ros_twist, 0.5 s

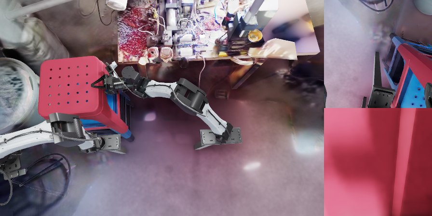R 240 284 178, -9 99 -5, 1 -5 -100, 60. L -66 556 235, -3 12 -99, 97 26 0, 98. Camera -117 11 1087, 26 -2 -97, -6 -100 1

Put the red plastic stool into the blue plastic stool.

right_twist: {linear: {x: 0.001, y: -0.003, z: -0.112}, angular: {x: 0.00, y: 0.00, z: -0.01}}
right_gripper: {position: 0.020}
left_twist: {linear: {x: 0.000, y: 0.000, z: 0.000}, angular: {x: 0.00, y: 0.00, z: 0.00}}
left_gripper: {position: 0.098}
